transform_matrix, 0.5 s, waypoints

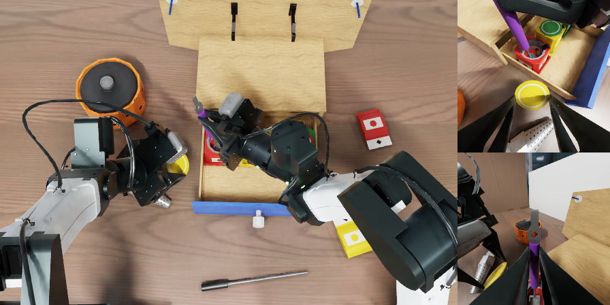R 365 89 141, 55 82 -12, 83 -56 -1, 14. L 299 155 70, 38 -59 -71, -84 -55 1, 51. Camera 11 34 915, 35 2 -94, 1 -100 -2
right matrix: 0.070 0.829 0.555 0.365 0.092 -0.559 0.824 0.089 0.993 -0.006 -0.116 0.141; gripper: 0.014
left matrix: 0.394 -0.838 0.377 0.299 -0.594 -0.545 -0.592 0.155 0.701 0.010 -0.713 0.070; gripper: 0.051

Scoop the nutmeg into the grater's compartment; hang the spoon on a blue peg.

right matrix: 0.075 0.826 0.559 0.364 0.084 -0.564 0.822 0.084 0.994 -0.015 -0.111 0.141; gripper: 0.000
left matrix: 0.397 -0.836 0.378 0.299 -0.590 -0.548 -0.593 0.155 0.703 0.012 -0.711 0.070; gripper: 0.046
